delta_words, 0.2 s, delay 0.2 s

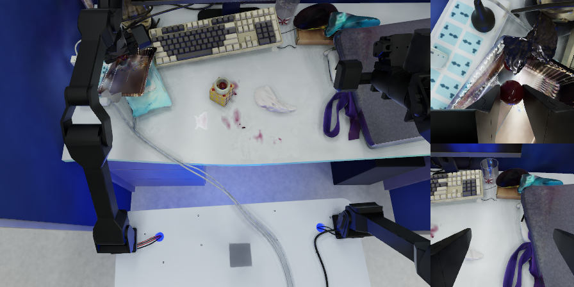R 340 558 373, -6 65 76, 100 2 7, 86. L -284 721 520, -20 92 35, 89 2 46, 22. Camera 835, 0 95 31, 100 0 0

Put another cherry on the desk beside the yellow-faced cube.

R right 0 L right 4 up 18 away 1 tipaway 0
